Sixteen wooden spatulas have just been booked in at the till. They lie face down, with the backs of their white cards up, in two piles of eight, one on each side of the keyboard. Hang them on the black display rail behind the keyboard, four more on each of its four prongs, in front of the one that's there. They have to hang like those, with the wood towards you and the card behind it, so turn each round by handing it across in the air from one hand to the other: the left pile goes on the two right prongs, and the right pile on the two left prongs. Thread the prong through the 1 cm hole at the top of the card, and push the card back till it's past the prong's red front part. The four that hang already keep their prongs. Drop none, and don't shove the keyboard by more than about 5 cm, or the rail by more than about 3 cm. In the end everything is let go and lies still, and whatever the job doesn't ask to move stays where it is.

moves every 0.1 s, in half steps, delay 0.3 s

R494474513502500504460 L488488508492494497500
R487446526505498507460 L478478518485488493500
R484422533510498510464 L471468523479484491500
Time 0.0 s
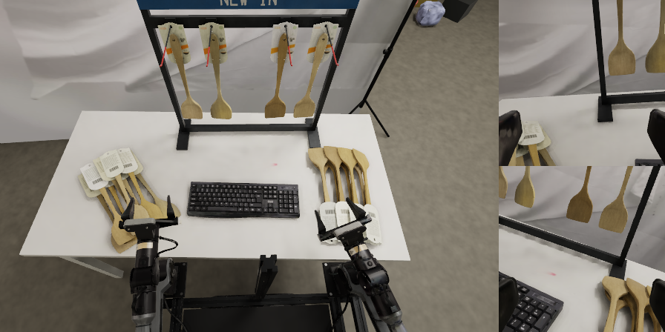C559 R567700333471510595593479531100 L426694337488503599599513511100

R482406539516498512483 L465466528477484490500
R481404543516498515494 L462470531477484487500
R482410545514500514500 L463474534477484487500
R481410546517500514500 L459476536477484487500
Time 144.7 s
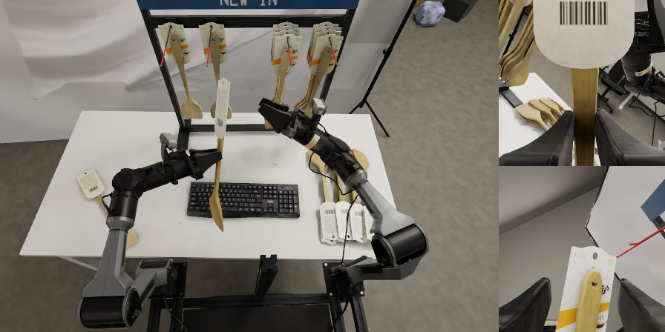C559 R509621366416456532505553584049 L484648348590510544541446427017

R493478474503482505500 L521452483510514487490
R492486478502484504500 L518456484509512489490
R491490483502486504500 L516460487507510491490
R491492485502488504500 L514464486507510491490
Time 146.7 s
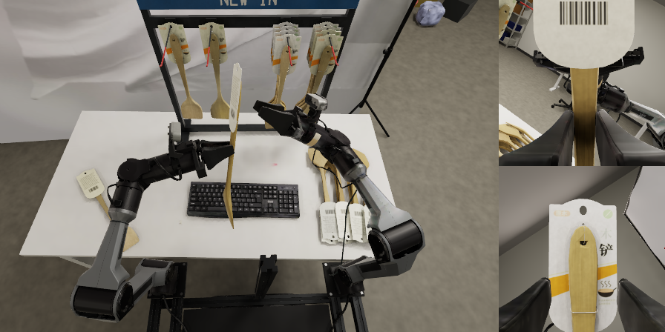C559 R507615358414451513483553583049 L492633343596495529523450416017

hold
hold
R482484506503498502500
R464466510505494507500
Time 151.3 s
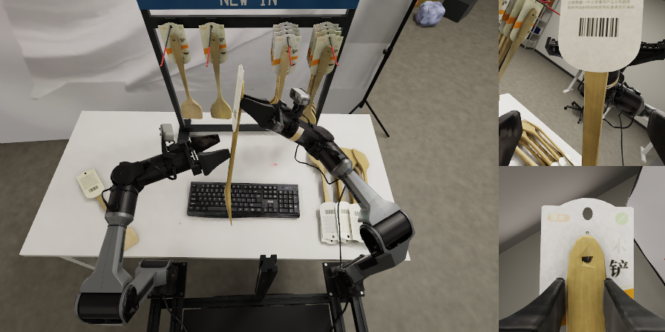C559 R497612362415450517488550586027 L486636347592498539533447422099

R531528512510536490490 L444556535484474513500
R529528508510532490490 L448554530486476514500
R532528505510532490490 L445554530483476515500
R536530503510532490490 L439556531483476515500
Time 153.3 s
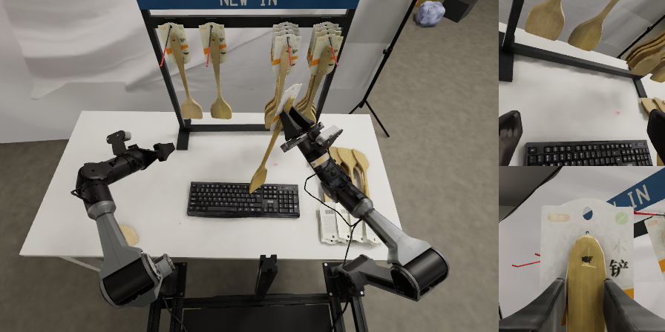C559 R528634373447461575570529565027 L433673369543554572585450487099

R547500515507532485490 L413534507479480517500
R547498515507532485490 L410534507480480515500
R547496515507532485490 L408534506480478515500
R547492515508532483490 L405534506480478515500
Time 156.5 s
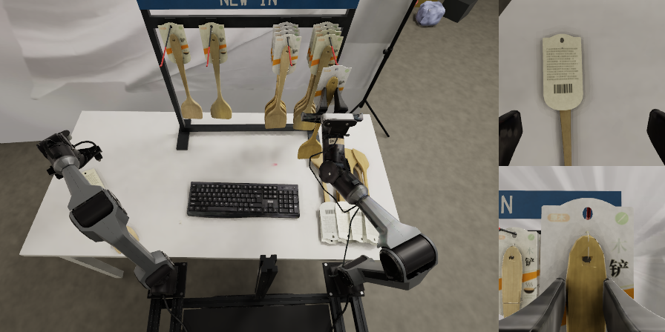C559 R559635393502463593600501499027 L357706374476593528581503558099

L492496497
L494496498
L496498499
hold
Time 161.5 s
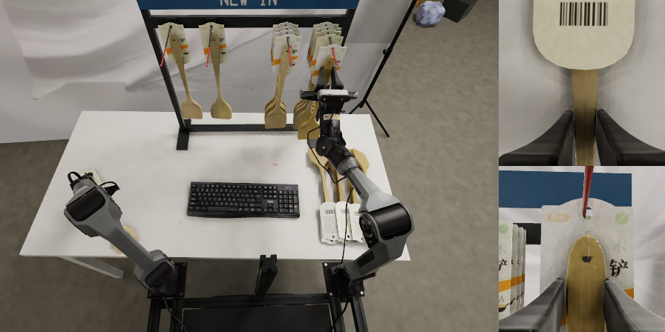C559 R560635416501461592600500498027 L356751357476596515577510563017

R497502513501500498524 L545440505506514492490
R498502503500500500519 L553430507507516491490
L564432510512518489490
R496504502 L574434510513520487490
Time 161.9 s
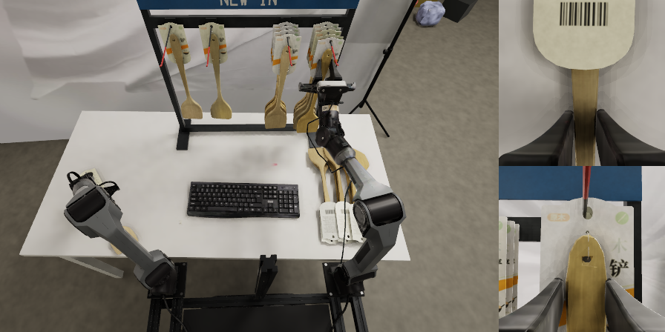C559 R560635423500461592600500500038 L358749357477596516579509561017

R496504502 L580436512514522486490
R497504500 L560452512510516490490
R497504475 L561454513513516490490
R497504449 L570452515514516488490
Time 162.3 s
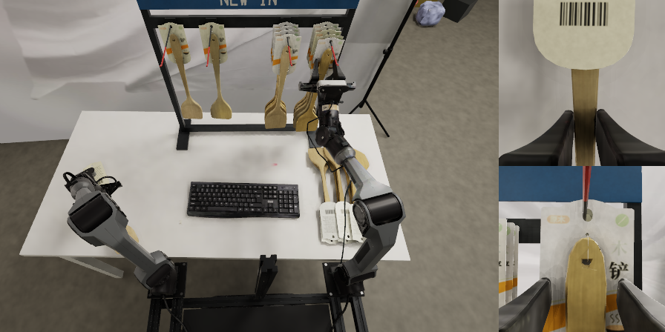C559 R560634423500461592600500500049 L366739357484596523584501554017

R497502426500498500500 L582444516518520487490
R499492440 L564456515514516488490
R489486443500490503500 L566454514516516490490
R476486440498482506500 L573450514517518488490
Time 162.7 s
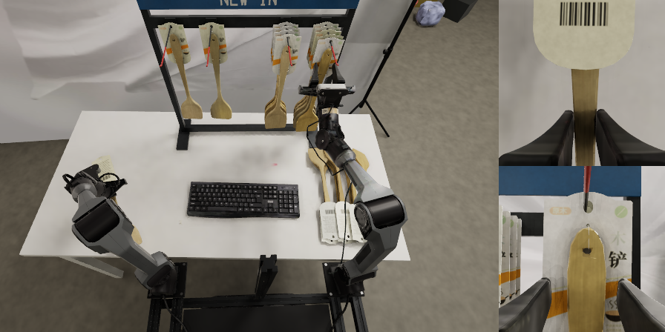C559 R560637421500463593600500500049 L374733358490595529588494548017

R464488433495474506500 L584442516521520486490
R469492449496480505500 L566456514516516490490
R468496459493478505500 L567456512516516490490
R465500464492476507500 L572450512519518489490
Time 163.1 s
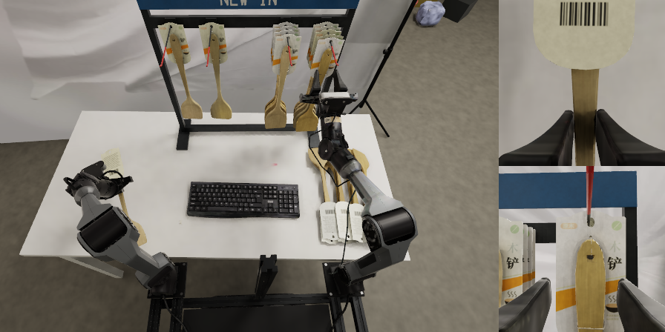C559 R558635410496463593600502505049 L385725360499592538591485538017

R460502460490470510500 L584442513523520487490
R468502469492478507500 L567454512517516488490
R468500469492478507500 L567454512517516488490
R464502469492476507500 L574450510520518488490
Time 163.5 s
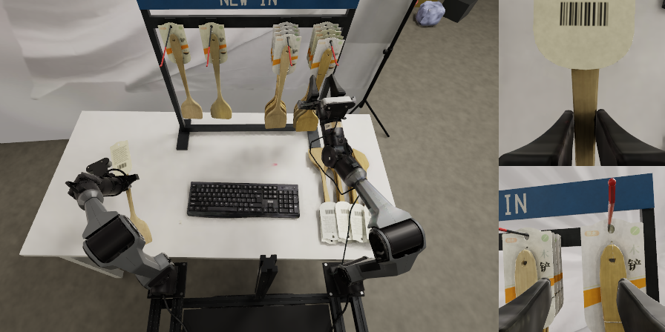C559 R554634404487465593598507517049 L394718361507588546593478530017

R457502464491472511500 L585440512524520486490
R467502471494478508500 L569452509517516488490
R467502471494478508500 L571452508518516487490
R464500469494476508500 L575448506521516486490
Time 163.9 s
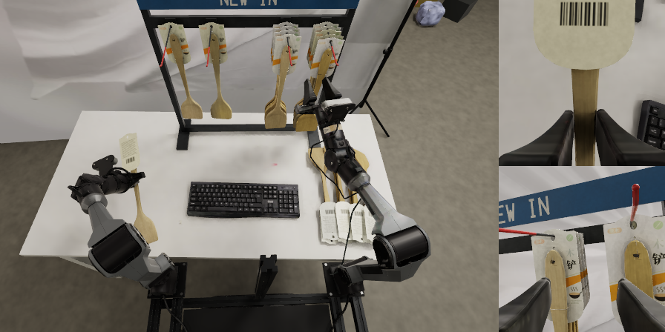C559 R549633400477468592595513528049 L403712363515583553593471520017

R456500465494472511500 L587440506522520485490
R467500471495480509500 L569452506517516488490
R464500471495478509500 L569452504517516488490
R459498468497476508500 L576446501520518485490
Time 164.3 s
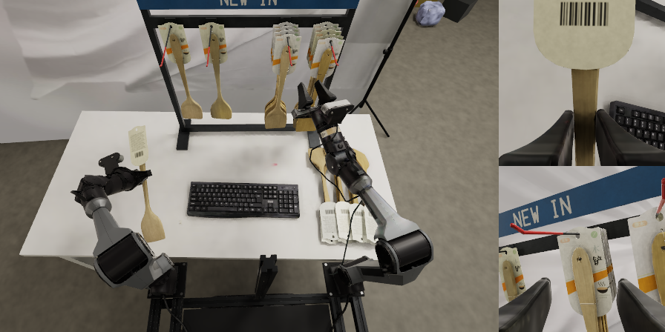C559 R543633396468468589590520539049 L413705363523577560593464511017

R453496463497472510500 L587438500522520485490
R464496469499478507500 L570450499518516487490
R465492467499478507500 L569450496517518485490
R461490462501476508500 L575446496518520484490
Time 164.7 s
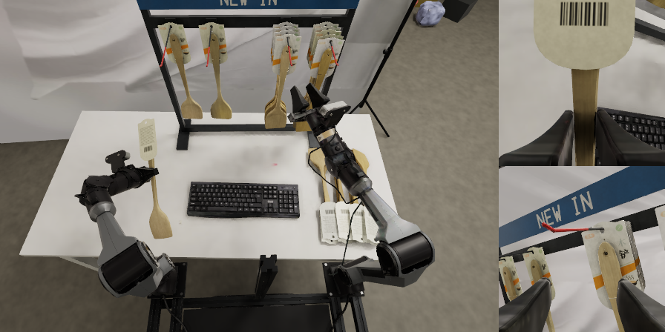C559 R537633393459469586583526549049 L422699364532570564591458500017

R454488455498470512500 L587438493521522483490
R465490464501478508500 L569450494516516487490
R467490464501476508500 L569448491516518487490
R466488460501474508500 L574444490517520485490
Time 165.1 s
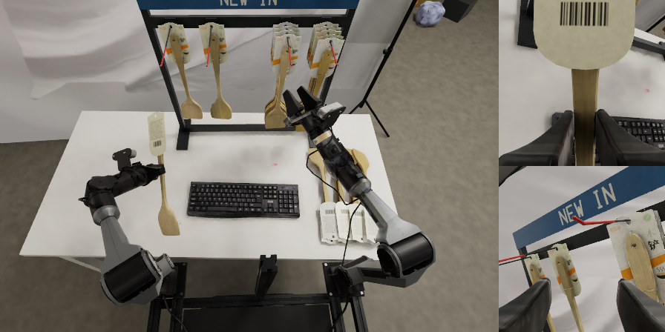C559 R531632389451468581575531558049 L432692364541562567588453490017

R459488455500470510500 L585436486519522482490
R467492464499476507500 L568448488515518484490
R470490464499476507500 L568446485515518484490
R471486462499474507500 L573442482517520482490
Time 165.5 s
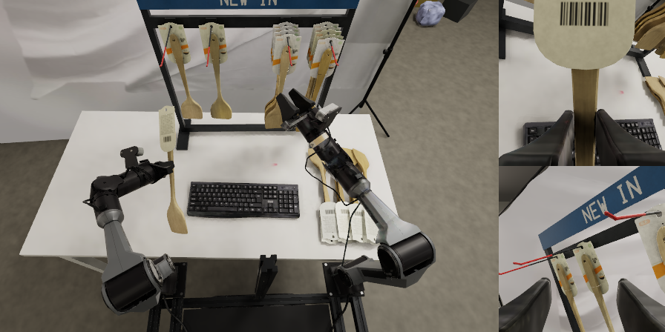C559 R527631386444466575567535566049 L440686363548556568584450481017

R468484457500470510500 L583434476521524481490
R477484464499478507500 L565448480515520484490
R479480465499476507500 L564446477517520485490
R480476464498474509500 L570440474517522485490
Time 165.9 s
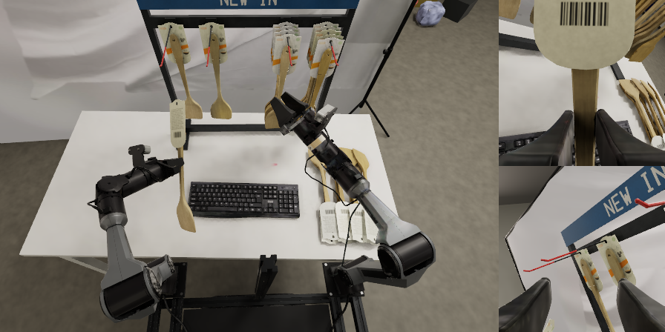C559 R522630381436464568556539573049 L449679362557547567579447470017

R478472457498470512500 L579430468519526482490
R485480468499478507500 L559442478517520485490
R490480471499478507500 L556436475517520485490
R491476470498474509500 L562428470520522485490
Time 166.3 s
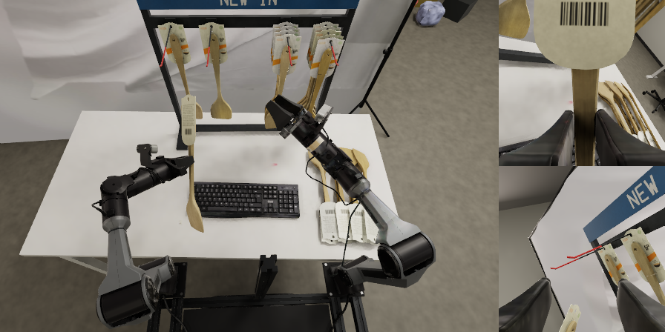C559 R517628376428462559542544579049 L460672359568536564571443457017

R489474468497470510500 L570418464522526482490
R488476467494468511500 L572412460523528480490
R489478468493468509500 L568410460525526482490
R491480470494468508500 L564410459525526482490
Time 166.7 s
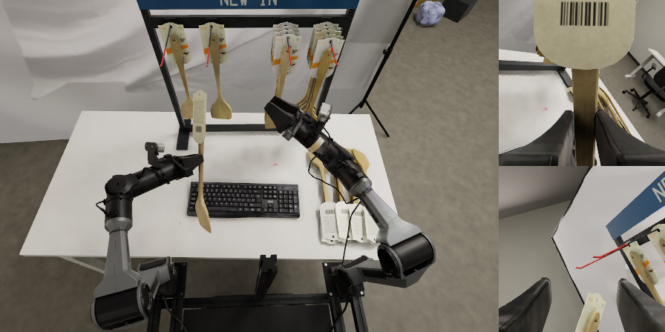C559 R515625372424459551531546583049 L467667357575529560564442449017

R489480468495468506500 L561408459523526480490
R486482469495468506500 L558408459523526480490
R487484472495470506500 L551412461521524481490
R492490481496478505500 L537434473515518484490
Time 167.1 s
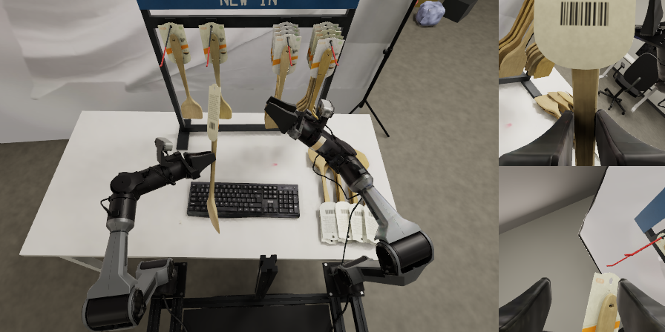C559 R513619366418455537511551585049 L479655352585516550549443434017

R490492484498482503500 L529442480511516486490
R487494484500484503500 L527448483510516487490
R484494485502484501500 L525448482509516489490
R484496488502486501500 L522452482509514489490
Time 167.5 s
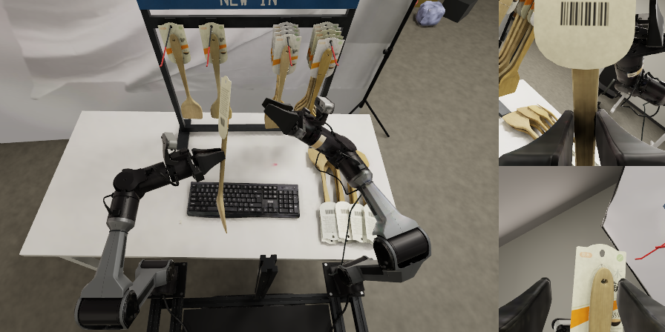C559 R511616362416453525496553585049 L486644346591505541537447424017

R484496488500488500500 L519458482507512491490
R487498487500490500500 L518462481507512491490
R489498488500490500500 L517464482506512492490
R489498491500490500500 L517466482506512492490
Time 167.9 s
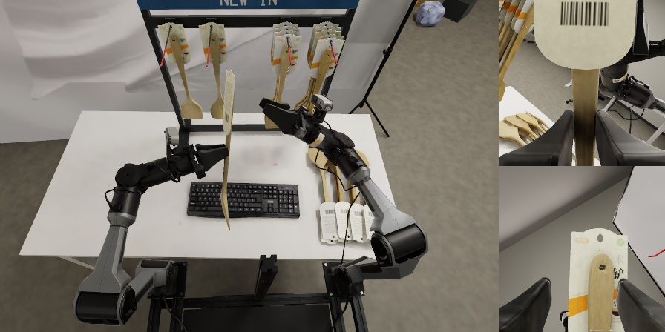C559 R510615360415451519489552584049 L489640346593501537532448421017

R489500491499492502500 L517464482506512492490
R489500491499492502500 L515468481506512492490
R492500494 L512472482505510494490
R495500496 L510476485505508494490
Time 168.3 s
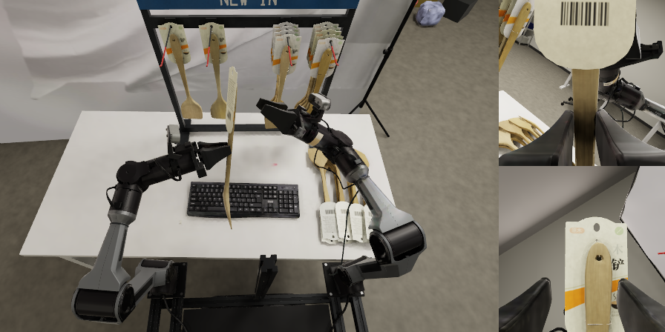C559 R508614359414451515485552584049 L490637345594498534528449419017

L508480486504508495490
L508480486504506495490
L507480485504506495490
L507480485504506495490
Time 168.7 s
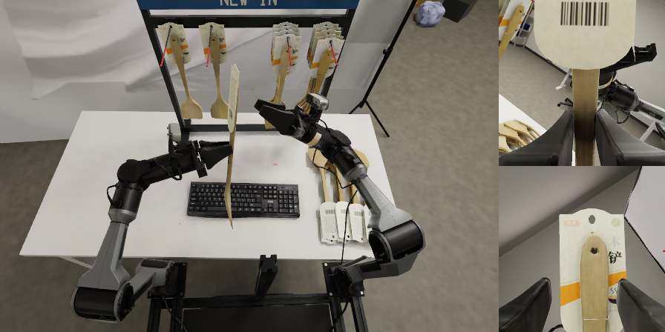C559 R507614358414451514483552584049 L491635345595497532526450418017

L504484488501506496490
L503490492
L501496496
hold
hold
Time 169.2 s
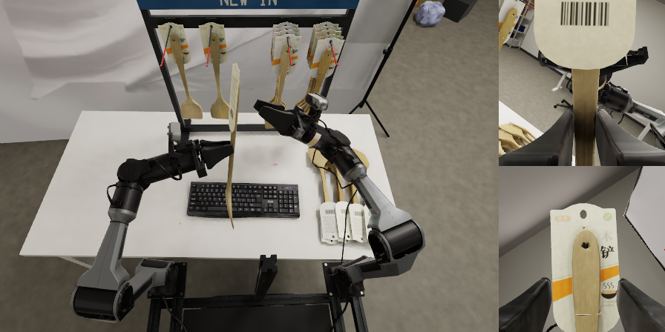C559 R507614358414451513483553583049 L492633343595495530524450417017

hold
hold
R480482502506498499500
R461464504511496499500
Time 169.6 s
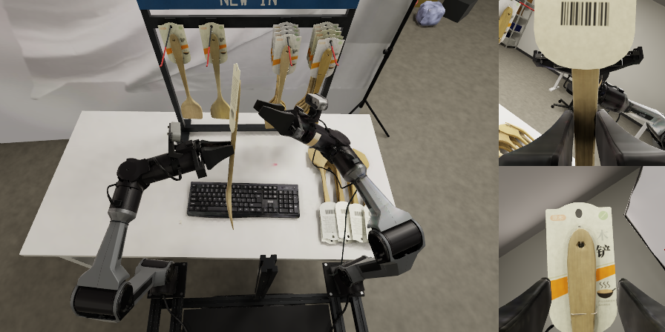C559 R507614358414451513483553583049 L492633343596495529522450416017

R455468502510498500500
R461484504
R468498508
R477500510500506497500
R481498508500506497500
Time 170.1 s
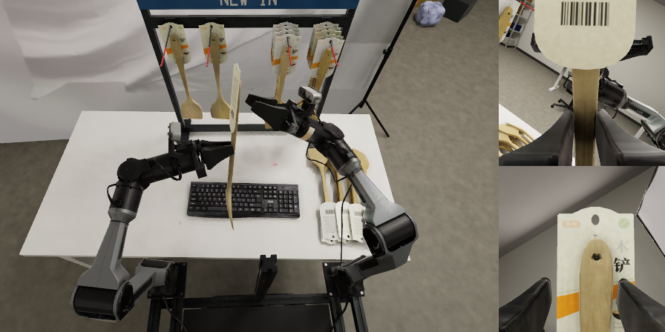C559 R502609357414449506478547585049 L492633343596495529522450416017

R487498507500506497500
R487500507
R485500509
R485502509
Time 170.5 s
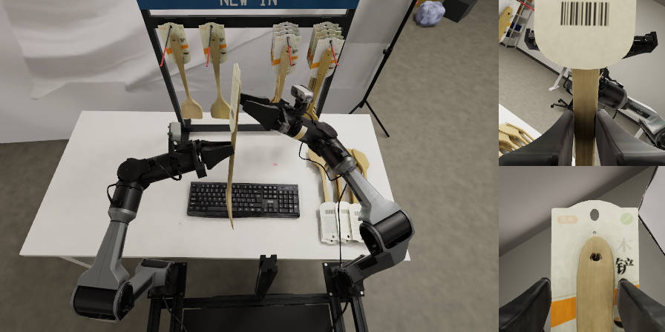C559 R498608357414449507478548585049 L492633343596495529522450416017

R491504508
R495504509
R498504509
R499502507
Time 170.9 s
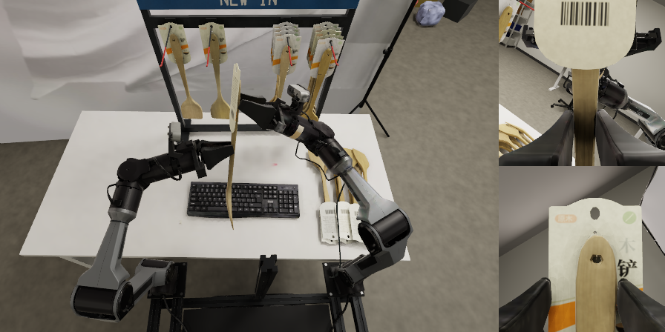C559 R496608356414449507478548585049 L492633343596495529522450416017

R499502507501504498460
R498502506501504498460
R500502503501502498465
R500500500501502498474
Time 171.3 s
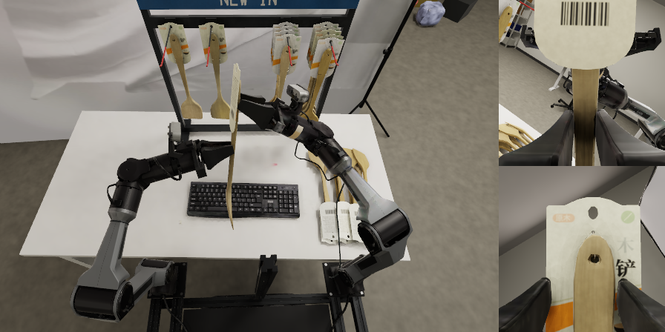C559 R495608357414449507479548585042 L492633343596495529522450416017

R500500500503500500474
R500500500503500500474
hold
hold
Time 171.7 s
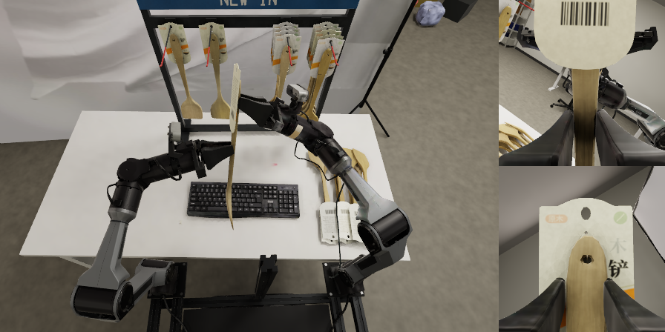C559 R495608358414450509480549585027 L492633343596495528522450416017

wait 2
L502502501500498500540
L502502501500498500540
L500502500500500500540
R502498497 L501502498502500501540
R502494497 L501500498502500501540
R502496497 L501500498500500500525
R502496497 L501500498500500500508
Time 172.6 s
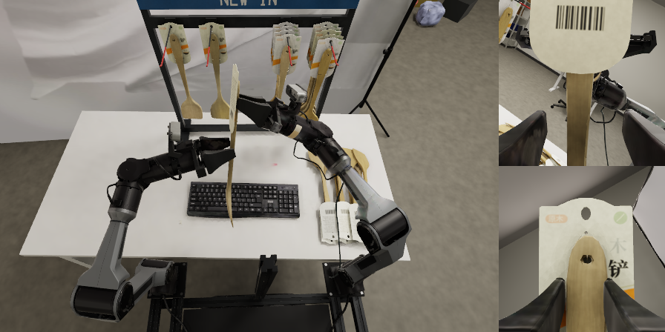C559 R495609358413451508482546587027 L492633343596494529522450416060

R502496497
R502496497
R502496497
R502496497
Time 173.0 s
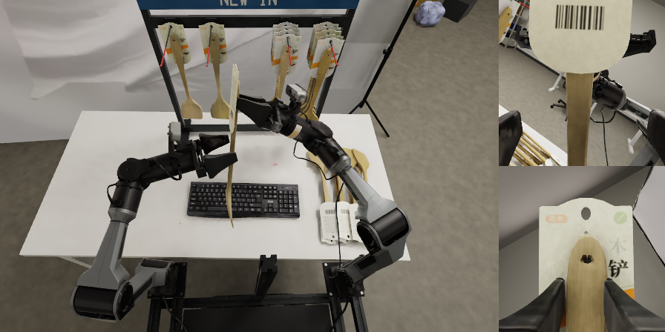C559 R495609358413451508482547586027 L492633343596494529522450416099

R502496497
R511510512501514498490 L488498503503492500500
R521524525505528497490 L475494506504484501500
R524538534508542493490 L469490514509474502500
R522546540511548493490 L464488523512468504500
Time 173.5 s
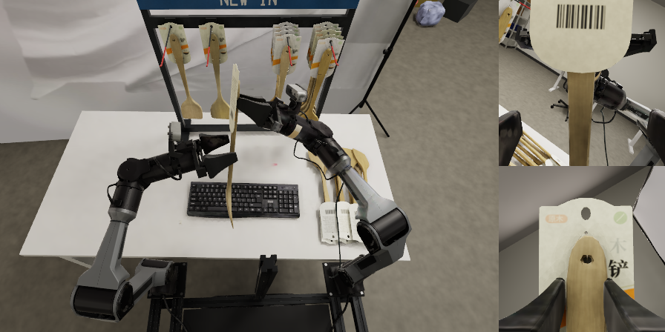C559 R495609358414451509481548586027 L492633343596494529522450416099

R522552540512550492490 L466490529512464507500
R520556536513550490490 L467492535514462508500
R522558527513550490490 L470492538515462510500
R523558526514550488490 L470492538515462510500
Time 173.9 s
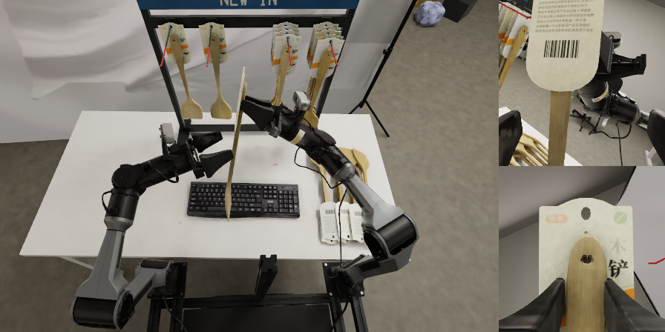C559 R498615363416452524500545589027 L488630344591493540533454417099

R527556524513548487490 L471492536517464511500
R530552526513548487490 L471490536517464511500
R533546526513548487490 L470490538517464511460
R536542529512548489490 L469490539517462511460
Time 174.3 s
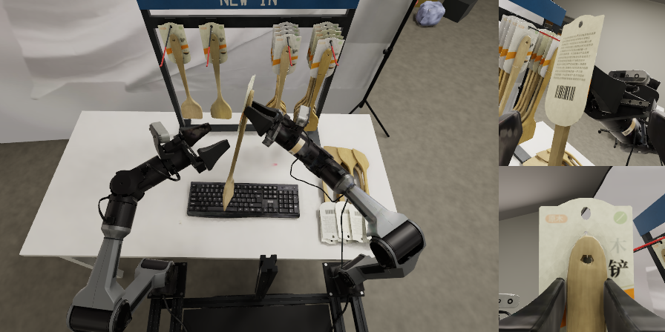C559 R502625368422455544527539588027 L484629350581492558551462423099

R538534530510548487490 L467490538518462512465
R538528530510548487490 L466490539518462512485
R536520529510548485490 L466494539517462511495
R534514527510548485490 L468496541517462511500
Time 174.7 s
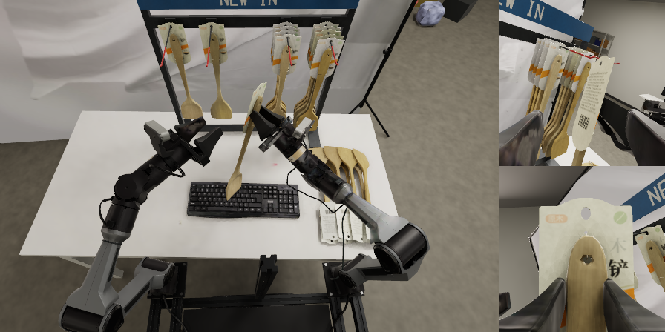C559 R507633373433457561551532580027 L480627356569491571566470431060

R533506526509548482490 L469500542517462511500
R530502526508548481490 L468504544517462508500
R528496525508548481490 L471508543515462510500
R528486525511548480490 L471508543515462510500
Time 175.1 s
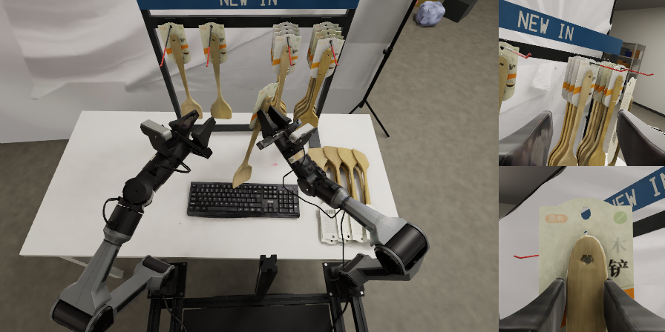C559 R513637378448459575572525564027 L475626362555486583580480444050

R527482524511548480490 L474512543516462512500
R530480524511548480490 L475512541516462512500
R533480523509548482490 L477512535517464514500
R537480521508550481490 L478512534518464512500
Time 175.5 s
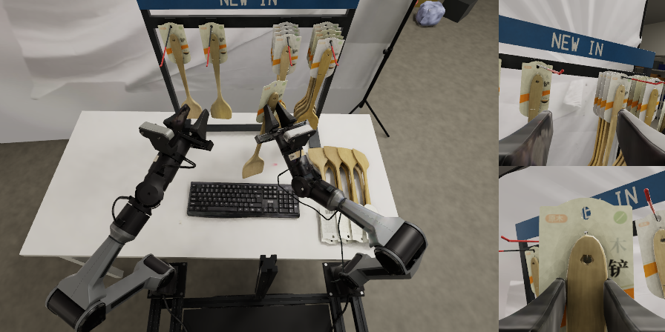C559 R518637382464462585588516544027 L470625367538480590590486459050

R541484522507550482490 L479510529520464511500
R541486520505546484490 L480508525518466509500
R530490516503534487490 L486506517512476507500
R519492518503524490490 L488510516512478507500
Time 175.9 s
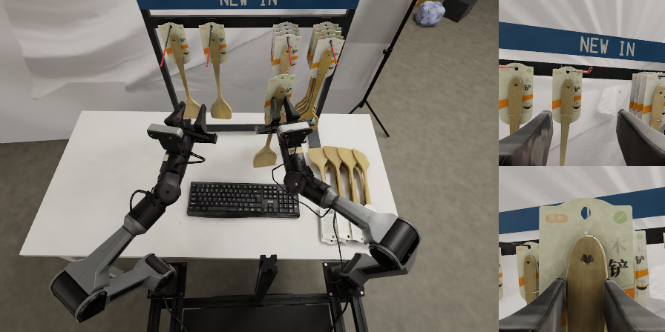C559 R524634385483462591598506521027 L467629373521475595597494477050

R511492519503516492490 L490512515512478507500
R508494519505514494490 L493514515512478507500
R504494514505510494490 L497508510509486505500
R506494512504508495490 L495502509506492505500
